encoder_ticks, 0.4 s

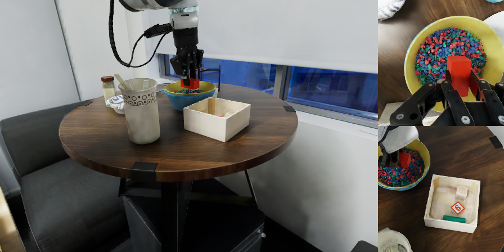R joints -13 18 14 -108 -3 133 89, 660 9 96, 13 4 -99, 99 5 14, 31. Camera 146 -492 256, 65 64 -41, 70 -72 -3
1902,2252,2207,824,2012,3566,3058,31

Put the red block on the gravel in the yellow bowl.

1922,2275,2197,830,1977,3582,3097,0
